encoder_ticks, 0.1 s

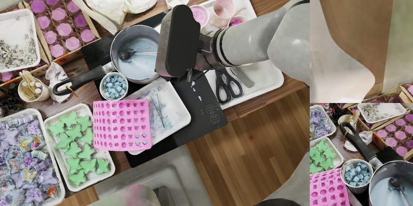R joints 8 80 -72 -120 -98 -99 153, 281 -234 221, 28 40 -87, 82 -57 0, 21. L joints -22 -115 51 72 131 58 -131, 531 322 150, 80 -23 -56, -28 -96 -1, 66. Camera 164 -171 771, 8 -2 -100, -42 -91 -1
2140,2953,1223,678,928,925,3789,21,1800,739,2625,2872,3539,2712,556,66

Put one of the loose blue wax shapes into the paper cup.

2184,2943,1167,647,916,891,3826,22,1800,739,2625,2872,3539,2712,556,66
